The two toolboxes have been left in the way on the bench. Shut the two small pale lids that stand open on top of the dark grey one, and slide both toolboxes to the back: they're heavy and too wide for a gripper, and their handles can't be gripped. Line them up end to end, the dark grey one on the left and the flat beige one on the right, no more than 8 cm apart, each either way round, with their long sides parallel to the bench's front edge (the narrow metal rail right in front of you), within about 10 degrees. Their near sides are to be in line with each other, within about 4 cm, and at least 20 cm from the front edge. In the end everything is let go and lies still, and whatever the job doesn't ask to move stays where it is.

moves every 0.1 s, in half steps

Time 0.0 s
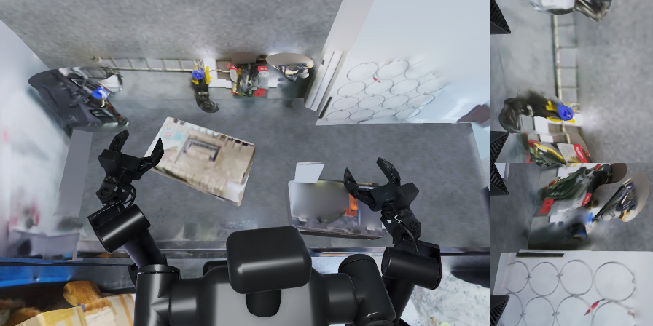C571 R588730332472528592596502529103e585747203 L423729359524527593597502474103e437758240

R487506501497490497500 L522512482497508503500
R474512502496480496500 L542526463496514504500
R470514504494476494500 L550534454493518504500
R472516502494476494500e569468497 L552538453493518504500e483494433
R472514502494476494500e569464500 L552536453494516506500e477492430
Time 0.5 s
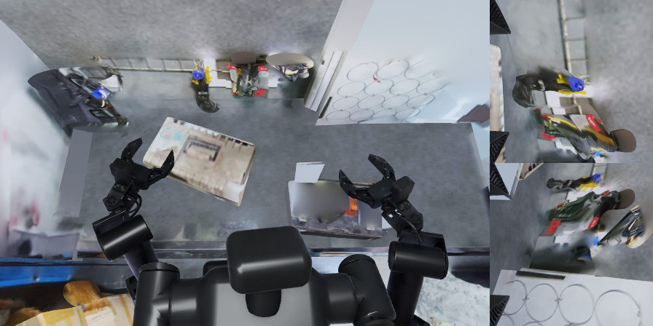C571 R582732332458531585590500544103e594744203 L433733351535529589593504463103e436758231

R475522500490476493500 L543540450490516507500
R470516501492476494500 L548538451491518505500
R469514502494476494500 L552534453493518504500
R469512502496474496500 L552538450491518505500
R470514501494476494500 L552536450491518505500e476476437
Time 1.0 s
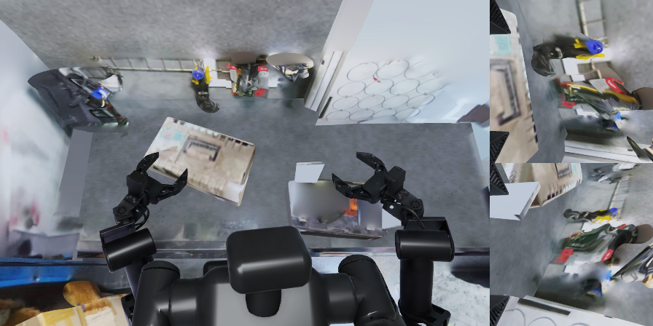C571 R574736332443539572578499563103e607738208 L445741339545537581586506449103e434755217

R473514501494476494500 L552536450493518504500e471472436
R472512499494476494500 L548538449491516505500
R474512502494476494500 L548540449491516505500
R473512501494476494500 L549534450493518504500
R473512501494476494500 L549536447491518503500e474468453
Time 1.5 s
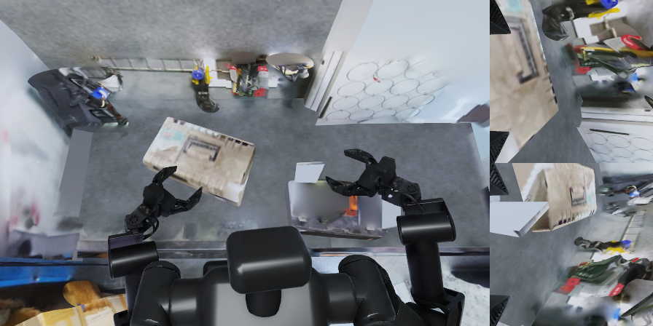C571 R567740332430547554561499579103e618732217 L459750326557543570576506435103e429748203

R472512499494476494500 L549534447493518504500e468464456
R475512500495476491500 L548538446491518505500
R473512498495476491500 L549536447491518505500
R473512498494476494500 L549532447493518504500
R475512497494476494500 L551530446493518504500
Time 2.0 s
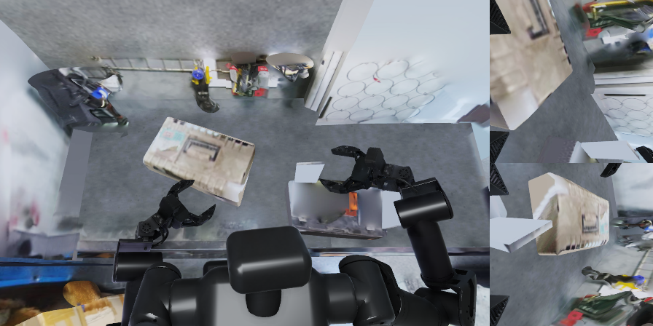C571 R560743331423553535542501591103e626725228 L471758314565549558565505424103e423741194

R475512497494476494500 L549532444493518504500
R475510497494476494500 L549530444493520504500
R475510497494476494500 L546532444493518504500
R477510497494478494500 L545528448493516504500
R486506500497486497500 L530518465494510503500
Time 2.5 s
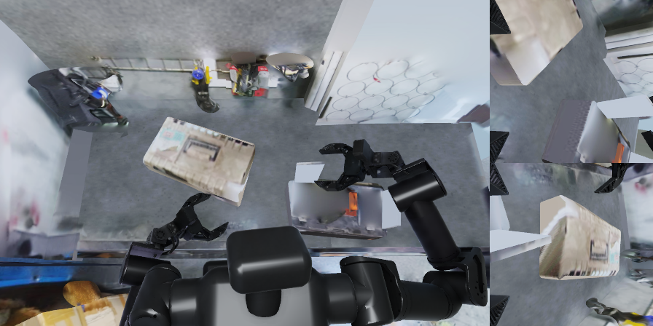C571 R554746330421558518525504597103e631718238 L482764302570554546553503415103e419735190

R489504500497488497500 L523512472496510501500
R489504497497488497500 L523514472496510501500
R490502498497488497500 L522514474496508501500
R492504500499490499500 L517510478499506501500
R493502501500494497500 L514508483499506501500
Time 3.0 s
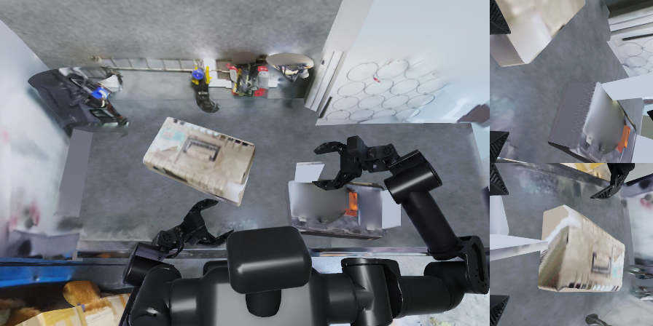C571 R551748329421560508515506599103e631716245 L488768296573556539547501412103e416733189

R494502500499496499500 L513508485
R496502499499494499500 L509504489499504501500
R496502499 L509504489
R497500500500496497500 L507504490
R497502500 L510504490500504500500
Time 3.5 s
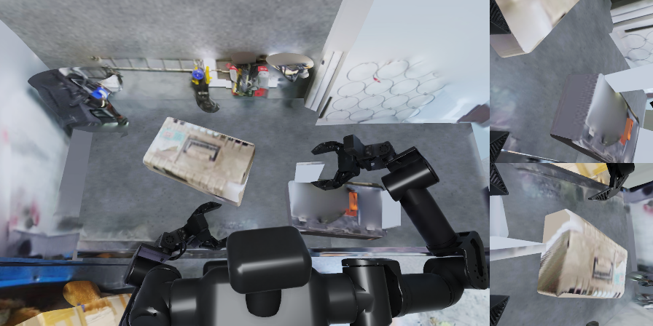C571 R550748329421561505511506599103e631715247 L490769293574557537545500410103e415732189

R497502500499496499500 L507504490
L503504494
L500504497
hold
hold
R499500484 L500532500
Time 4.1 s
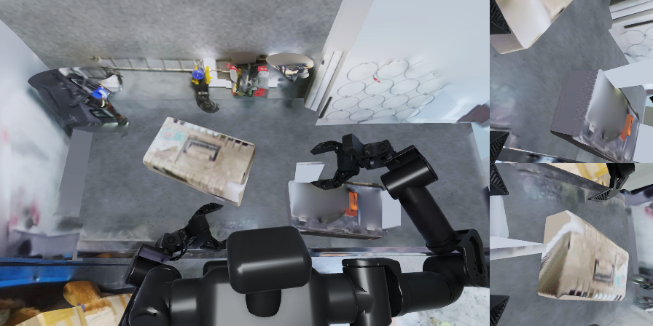C571 R550748329421562503509507599103e631715248 L491769292574557536543500410103e415732189

R496500470 L500562500
R495502460 L501578496
R498504474 L501550496
R498502469 L503546503
R498500458 L503558511
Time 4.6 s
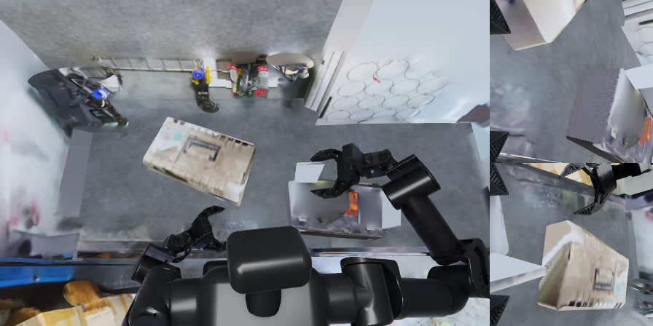C571 R549748321421562503509507599103e632715241 L491784293574557536543500410103e415733190

R498502460 L503554509
R497502456 L508532520
R498500446 L514520531
R498504435 L515510538
R498508429 L513502537
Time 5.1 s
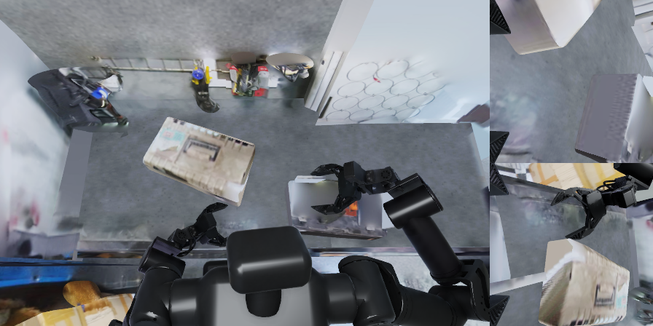C571 R548748308421562503509506599103e631717228 L493792298574557536544500410103e417739196

R503514428500502500500 L514496534
R507520427501504499500 L514496531
R504514455 L508496520
R522514462500506494500 L511496520
R543518458506510489500 L515500521499498501500
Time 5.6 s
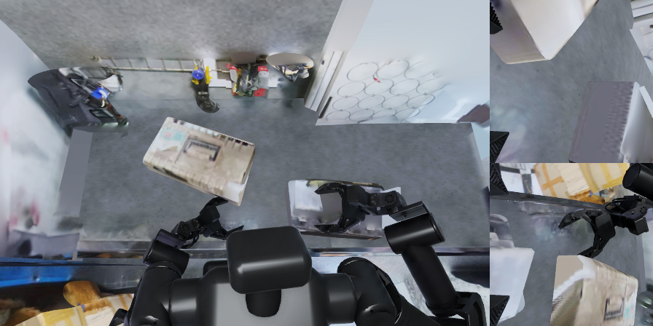C571 R552752295424565508513503599103e624719209 L496793303574558535544499410104e418743201

R529512469503510494500 L512496521
R539506479503510492500 L514490526
R560504484507512485500 L516492529503496500500
R553504485504512487500 L514492529
R554498493504510490500 L515492530
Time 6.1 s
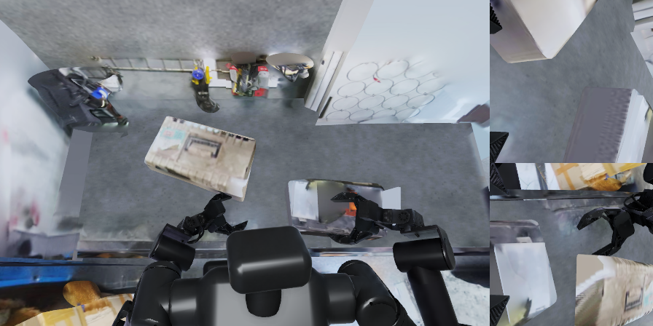C571 R564753290431571517522497598103e617717194 L500793308573559536545499411104e421747206

R565492498507510487500 L518492536503496500500
R561492503504512487500 L515492533
R559488507503510489500 L516490534503496500500
R568484510503508489500 L518492539501494501500
R559484510504506490500 L518492539503494500500
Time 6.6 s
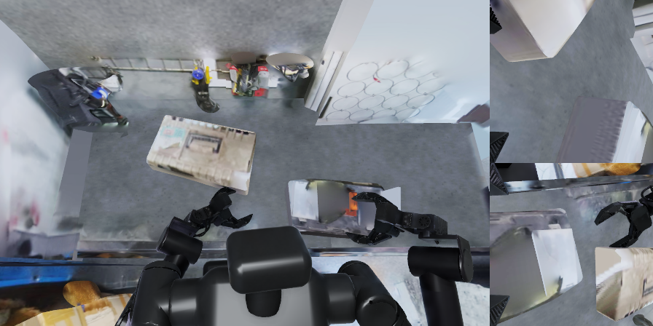C571 R579750291440576525528491595103e615715191 L504793314571559538548498412104e425751212

R559482515504506490500e514480503 L518490541504494501500
R565478518504506490500e522476509 L518492544504494501500
R556482515502504490500 L516490543
R555482517500502492500 L516492543503496500500
R562478521500502492500 L516492546501494501500
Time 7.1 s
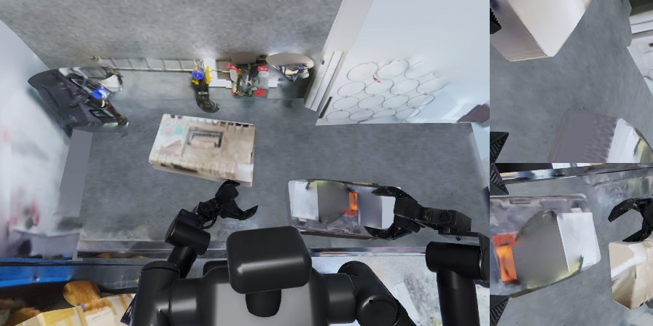C571 R594746295447580528531487594103e619711193 L508793321569560540551498414104e430754219

R553478521502502493500 L513490543503494500500
R555478522502502493500e528470517 L506486535504496501500
R562478524500500492500e532462522 L499484531
R555484519499500493500 L497484528503500503500e490502532
R553486521499500493500 L476472515504502507500e468494525
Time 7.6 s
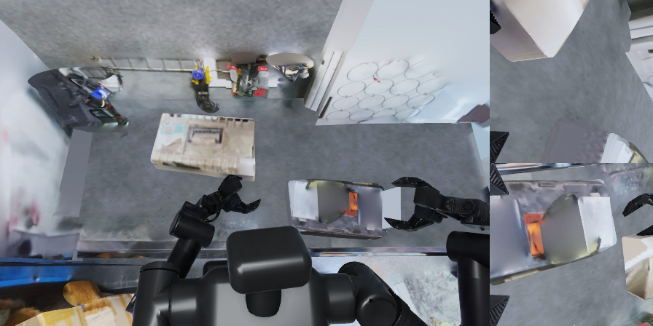C571 R607741300452583529530485594103e625706198 L510792326568561540552498415104e432756225

R562486524497498491500 L456458503507506510500
R555488522499498493500e528462529 L459460498505506509500
R551498518497496494500e525458526 L452468493504506510500
R554510509492492494500 L444462488503510511500
R554512512490492493500 L435460487503510514500
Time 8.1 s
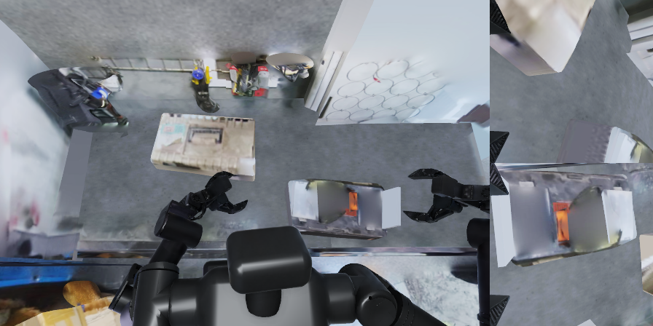C571 R622740305457587523525487596103e632699207 L497783324564567537546505411104e419752228

R531508509494496494500 L460474496503506509500
R523518500494494497500 L460476502503506509500
R528534495492490497500e512470519 L446470502501510510500
R533544494489490497500e516466526 L432462507503510514500
R521528493492494497500 L457476508503506509500
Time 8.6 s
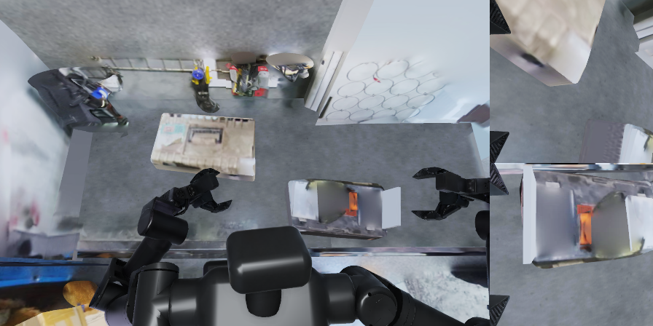C571 R630747305458590515518492598103e635693213 L484776324560572534539510408104e408746232

R510532490492496497500 L459478515503506509500
R505544485492492497500 L445478515500510511500
R502552482490490498500 L429474527503510514500
R503534489493494498500e505482511 L454482519503506509500
R493524493496496499500e503482506 L456486523501504510500
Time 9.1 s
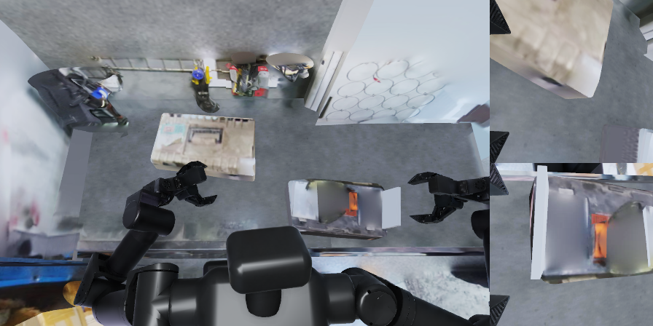C571 R631756302460591507512497599103e636692215 L472772327556577530531513406103e400740237

R483524491496496499500 L447486526500508511500
R478528491496496501500 L433480540501510513500
R485520493 L456486526500506508500
R479510498 L457488530501504510500
R469506502 L450490534501508510500
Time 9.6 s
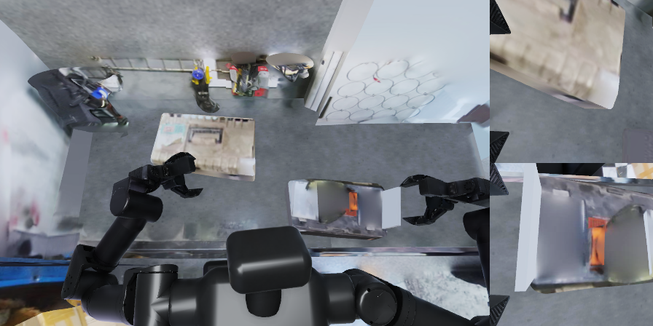C571 R626760301459591505510499599103e636691215 L460770334551582525523516404103e394733243

R465506501499498499500 L437488544501508513500
R479506498 L457490530500504508500
R476504501 L460492530500504508500
R469502502 L451496536498508510500
R463502502 L440492547500508511500
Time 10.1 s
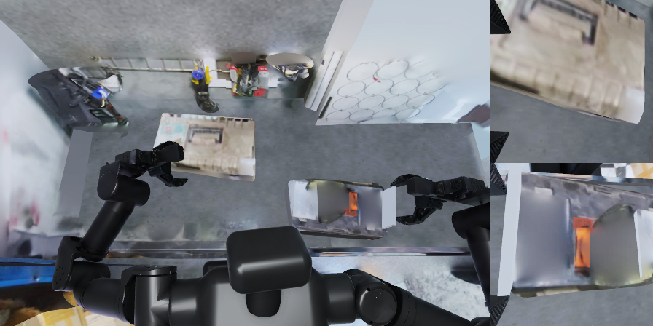C571 R619761302460592504510500600103e636690215 L447769343545587521515517402103e391727250

R476502501 L460492533501504507500
R476502501 L460494533501504507500
R472504502 L451498539498508510500
R466506502 L438496548500506511500
R476506501 L461492535501504507500
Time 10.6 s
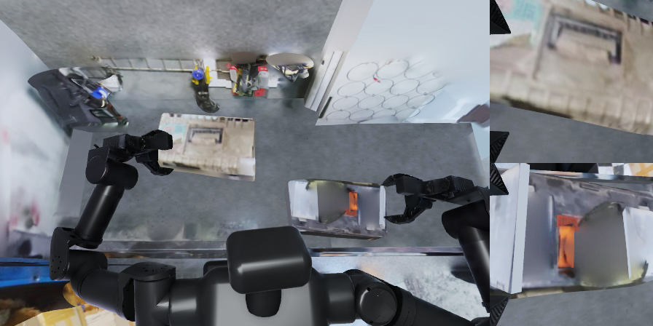C571 R612761303460592504510499600103e636690215 L435768352539590519508517402103e390723257

R492508497 L461494532500504508500
R503512497499500499500 L450500537498506510500
R507514496 L440498547498506510500
R503510497 L463494533500504506500
R523512495500500497500 L463494530501504507500
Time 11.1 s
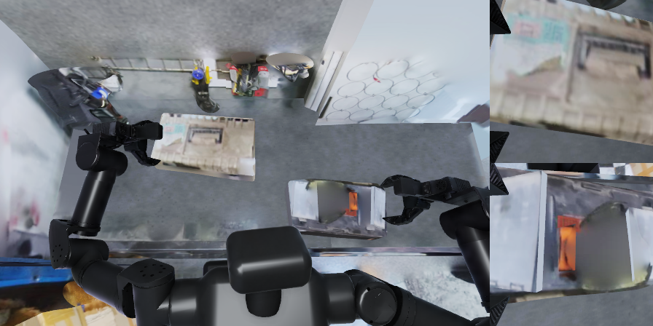C571 R613764302461592504509500600103e636690215 L423769360533593516502516401103e391720264

R541516491500500494500 L448502533498506510500e504476533
R547518488 L444502537498506510500e505472540
R531514492 L458494529500504506500
R527512493497500497500 L466494522500502506500
R527510493 L469498519500504506500
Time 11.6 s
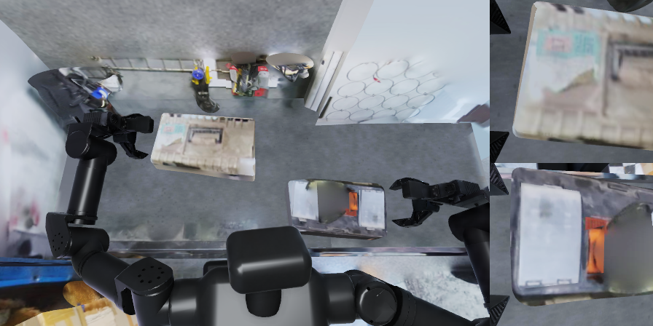C571 R622767300464593504509500600103e636690215 L412770366526595513496515401103e393715271

R526510495500500497500 L471500516499504504500
R523510495 L477498514499502504500
R517508495 L483498511e498482513
R514506495 L487498510500502503500e497482508
R511504497499500499500 L483496508
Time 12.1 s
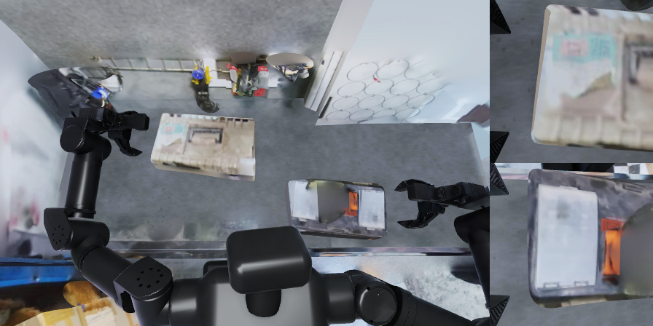C571 R627769299465594504509499600103e636690215 L407771369524596512493514401103e394712275

R511504497 L489496508
R509504497 L490498507500502503500
R509504497 L490500507
R509504497500500497500 L491498505
R506504497 L496498504
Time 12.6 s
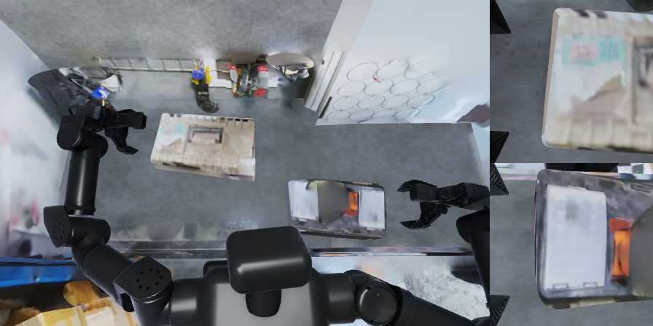C571 R630769299466594503509500600103e636690215 L404771370522597512492514401103e394711277

hold
Le494490500
Le494490500
L497496500
L499496501
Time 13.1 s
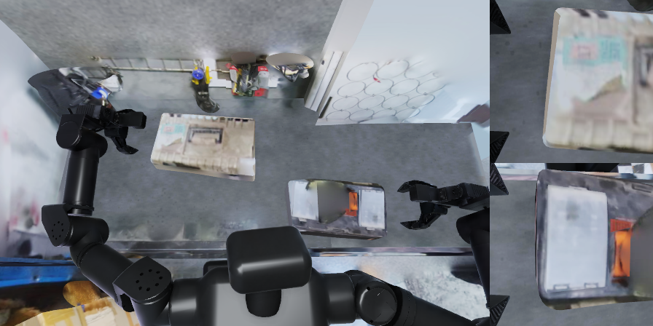C571 R630770299466594503509500600103e636690215 L404771370522597512492514401103e394710277

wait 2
R501530501 L504528504500504500500
R501560501 L504556507500506500500
R499574496 L507574507499506501500
R499548496 L504548504
R496548496496498501500 L510544504499504499500
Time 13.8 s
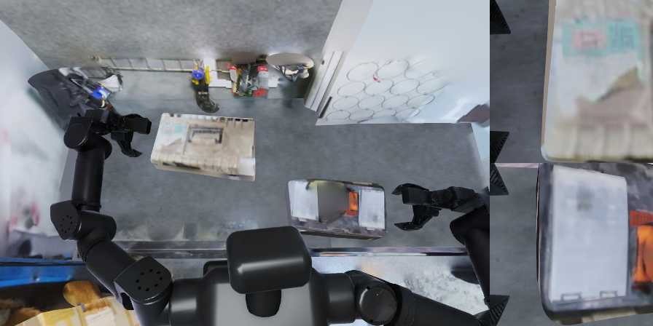C571 R630781299466594504509499600103e637691219 L404782371522597511488513402103e398713280

R496564501 L511554509501506499500
R494564497 L513556504500506500500
R483546494 L521538502
R470536498499498501500 L532526502499502499500
R462522501 L537516498
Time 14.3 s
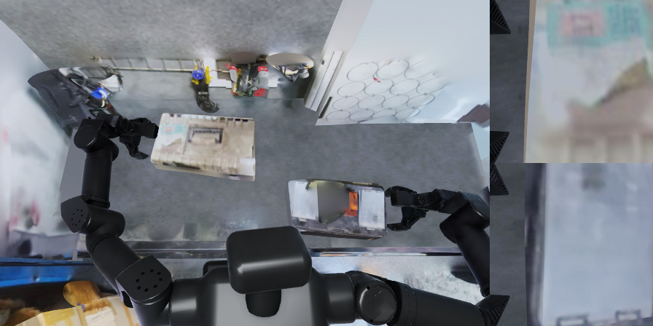C571 R626794300466594504508499600103e638691225 L409793373523597510485514402103e402716283

R460508499 L535508496
R462502501 L531502495
R463500502500498500500 L530502493
R453498506500494503500 L537502492
R445496509500492506500 L548502492
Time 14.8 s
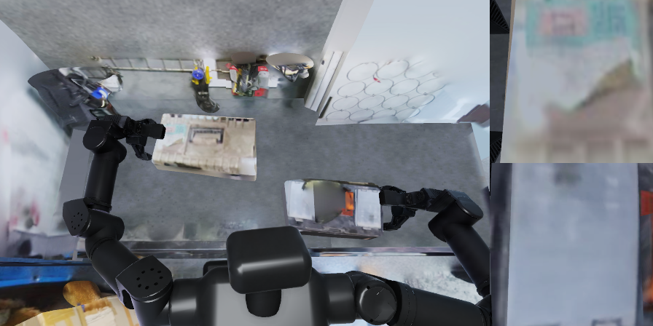C571 R618795301467594503508500600103e638691226 L413793372521597510486513402104e401718281

R443496507497492506500 L554502493499504496500
R440496507497492506500 L555500494500504494500
R436496509497492506500 L560500493500504494500
R431496509497492506500 L564500491499504493500
R426496510497492506500 L569500491499504493500
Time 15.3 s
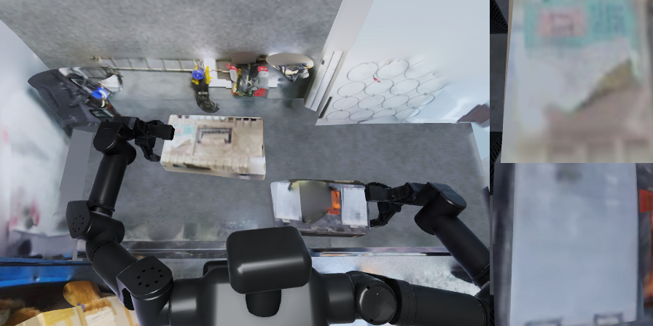C571 R606795304465594499503502600103e639690232 L421794370522597510487513402104e401720279

R423496507497490508500 L571500490497504494500
R423494507497490508500 L577498490497504491500
R424496504497490506500 L581498489497504491500
R422494506497490506500 L581500489497504491500
R421494501496492507500 L582500490497504491500
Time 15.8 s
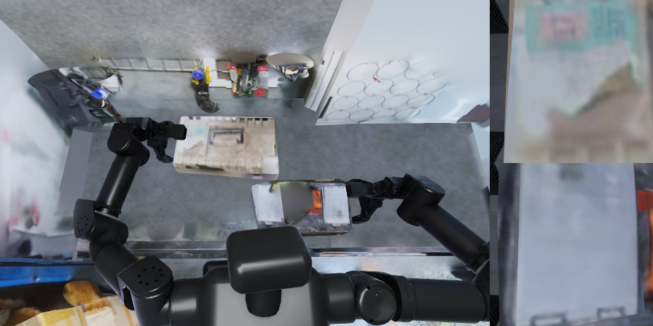C571 R589794306462592495497505600103e639689241 L434794369524597508490511401104e403723279

R422494497494494506500 L581500489499504493500
R422496494496496504500 L581500486499504493500
R421494493497496506500 L581500486497504491500
R422494489496496507500 L579500487497504491500
R424496487494496506500 L579498487497504491500
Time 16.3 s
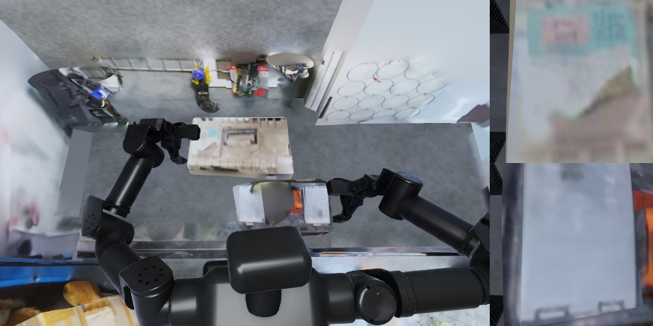C571 R573794306460591492497508600103e638687251 L447794367527596507492510401104e406726279

R424496487494498506500 L581498486499504493500e528524503
R422494489497498506500 L581498486499504493500e530524505
R424494490497496506500 L584498486497504491500
R424494490494496506500 L581498486497504491500
R424494490494496506500 L579498487497504491500
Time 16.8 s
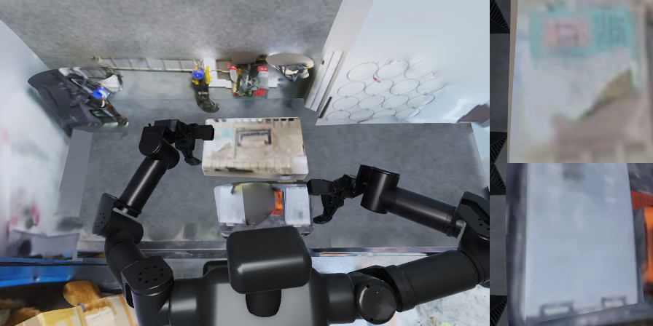C571 R556793305457590489497511599103e634686263 L460794365530595506493509401104e411730280

R452494493 L557498490497506494500
R458494491 L554498490497506494500
R455498494497500503500 L551496490499504496500
R446494491497498506500e479492539 L555496488499504496500
R468494492e488490525 L548496490500504494500
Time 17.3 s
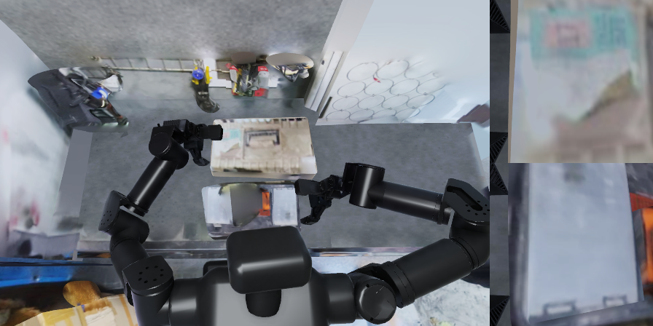C571 R546793304456589487497513599103e631686272 L467794365531595505494508400105e415731282

R476494495 L543496489499504493500
R472496497 L538498491497504494500
R469494497 L541498491499504496500
R473494495 L538498491499504496500
R477494494499498504500 L536496491499504496500
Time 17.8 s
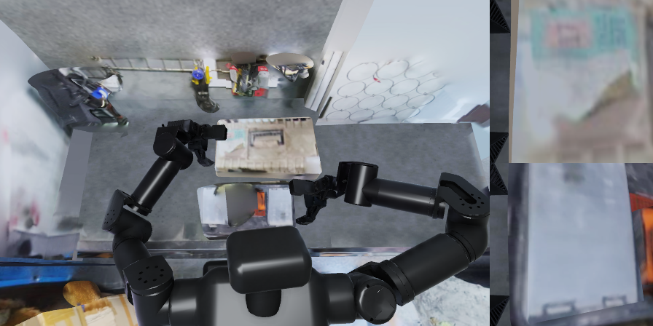C571 R542793304456589487496513599103e628685275 L471794364532595505494507400105e417732282

R477494494 L534496492499504496500
R477496494 L534496492500504494500
R477496494 L534496492500504494500
R482496495 L531496492499504496500
R486494497 L528496492499504496500
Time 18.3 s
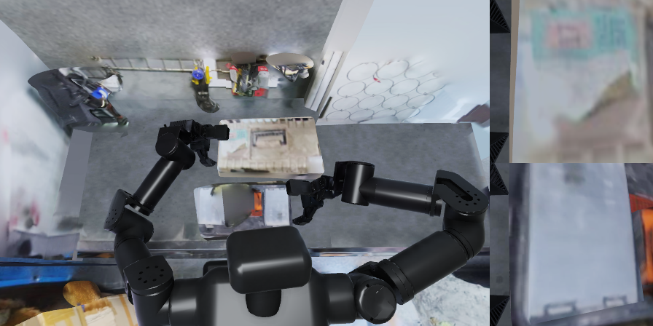C571 R539793304455588487496513599103e627685277 L473794364533594505495507400105e418732282

R489494497 L526496492500504497500
R490496496 L523496492
R490496496 L523496492500506497500
R490494496 L521496493499506496500
R490494496 L521498493499504496500
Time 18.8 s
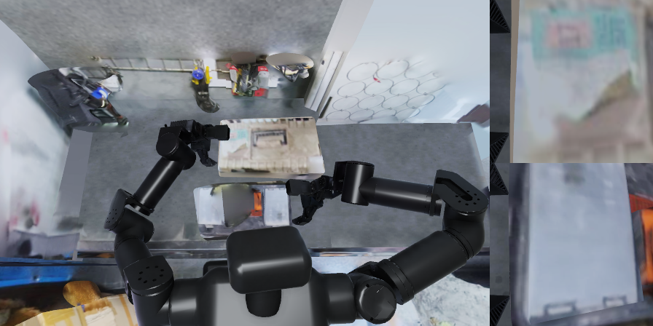C571 R539793304455588487496513599103e627685278 L474794364533594505494507400105e417732282

R490496496 L521498493
R490496496 L521496493
R490494496 L521496493
R476494495499500504500 L499478487502502493500
R462494495 L476458481503500489500
R466494497 L472464485503498492500
R469496497 L468464484503494489500
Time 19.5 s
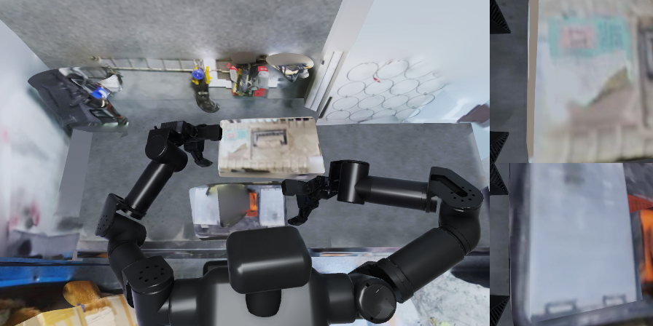C571 R535793304454588487497513599103e625686280 L470787361539592507496509400104e411732278

R468496495499500504500 L474450473503492483500
R463494496 L465446475505488485500
R463494496 L469448468506486483500
R460494496 L471448464507486482500
R460494496499500504500 L470450460506486483500
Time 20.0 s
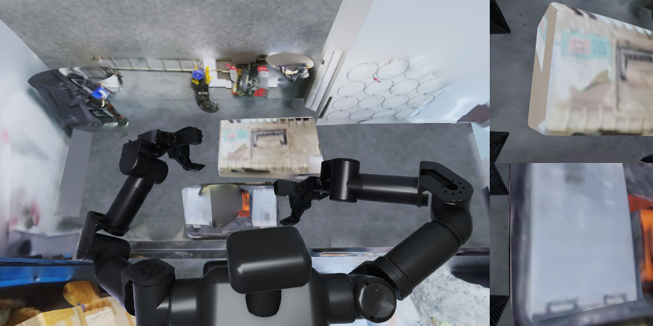C571 R528793303453587487497514599103e621687285 L464772355552583517509514401104e401732265

R458494496 L468454456506484483500
R456496498 L470456451506482480500
R456494498500498506500 L471464450503484483500
R453494498 L471470447505482485500
R449494496 L470470443506480483500
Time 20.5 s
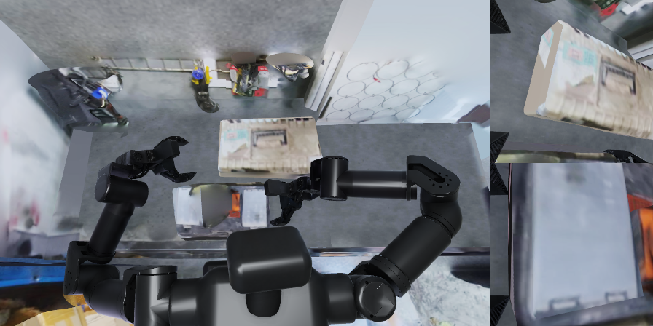C571 R519793303452586486498514599103e616688290 L456760344561572531527518405104e396734245

R452494496499500504500 L474478444503482486500
R455494496 L474486442502480484500
R451494498500500506500 L474482436503478483500
R452494499 L477488442500480486500
R452494496 L477494442502478487500
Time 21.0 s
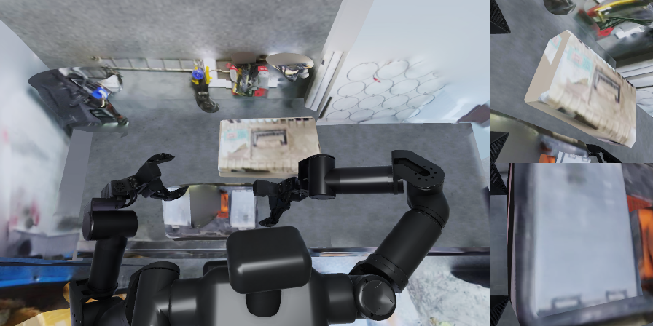C571 R509793303450586486498515599103e610691296 L450754331563563545545517412104e402739222

R448494498499500504500 L474492436503476486500
R453492498 L478498443502478487500
R452492499500500506500 L478502440500476489500
R448494498 L476502434500474489500
R453492498 L478504443500476492500
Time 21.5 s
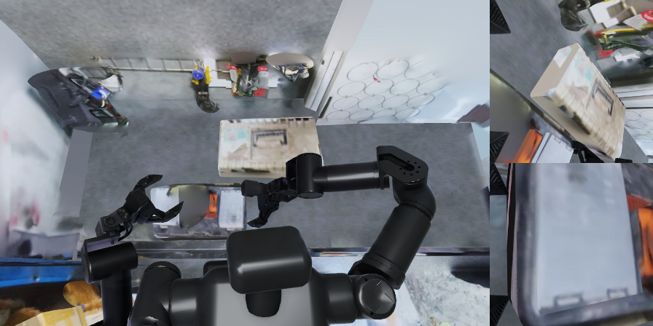C571 R500793303449585486499515599103e603693300 L444753316558555559564514424104e420741198

R452492496500500506500 L477510442500474492500
R448494498497500506500 L474512436499472490500
R452492499 L477512444497476491500e561450416
R452492499500500506500 L477514444497474494500e558432416
R446492499 L473524432494470494500
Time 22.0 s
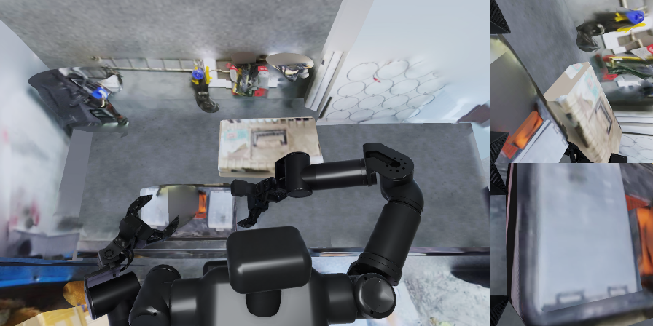C571 R490793303447584486499516599103e596695303 L438755303547551572580510441104e438731178

R453492498 L481520443494476494500
R451490498500500506500 L480522444494474494500e513378424
R445494498 L476524437494470494500e492334419
R452492499 L484536437487480496500
R451490498498500507500 L487538438487480496500
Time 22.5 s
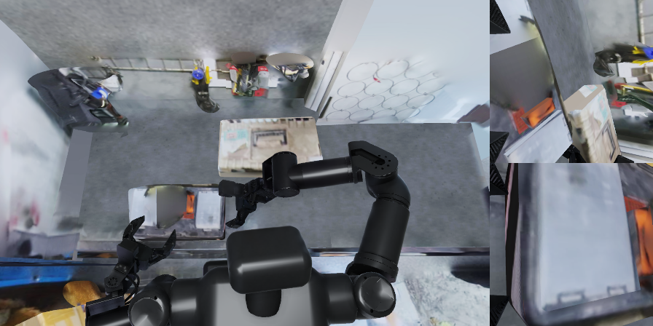C571 R480793302445583486499516599103e588698306 L432758292531550581592505461104e445705163

R445492498498500507500 L477528442493470496500e499372473
R453492498 L485530447490478496500e485396484
R456490498 L492530452489484497500
R458494499 L489524460493480498500
R453492498499502504500 L485522462493478498500e501442499
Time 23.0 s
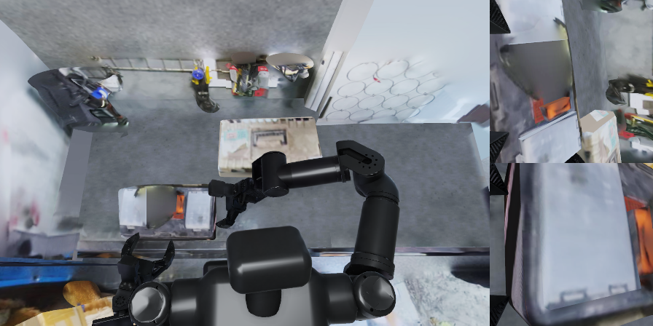C571 R471793302444582486499517599103e581700308 L427764282514553583598502482104e446686159

R468492498 L493516473494486497500e482450501
R473492498 L496514476494490497500
R472492499 L495514480496490499500
R472492499 L490512481497488500500e482470504
R475492500500500506500e492514497 L493508484497490500500e465464506
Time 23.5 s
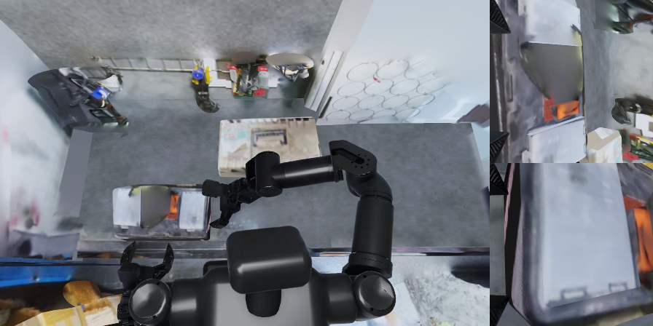C571 R466793302443581486500517599103e577701308 L425766277505555583600501493104e444678160

R477492500e494516497 L503512483494494497500
R479492498 L499508487497494497500
R479492498 L496506490499494499500e469476508
R479492498 L495506489497492500500e455470510
R480492497 L504510487
